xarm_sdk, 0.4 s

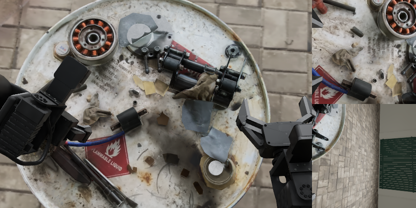R 467 -226 159, 95 15 -27, 15 -99 -2, 107. L 391 173 88, 28 -11 -95, -48 -88 -4, 75. Camera 211 -27 933, 27 3 -96, 11 -99 0
right.set_servo_cartesian([466.7, -225.9, 158.9, -175.3, -74.3, 4.3])
right.set_gripper_position(850)
left.set_servo_cartesian([390.6, 173.0, 88.3, -177.8, -17.3, -29.5])
left.set_gripper_position(601)

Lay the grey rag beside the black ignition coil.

left.set_servo_cartesian([407.5, 160.8, 75.5, -178.1, -8.2, -34.4])
left.set_gripper_position(495)
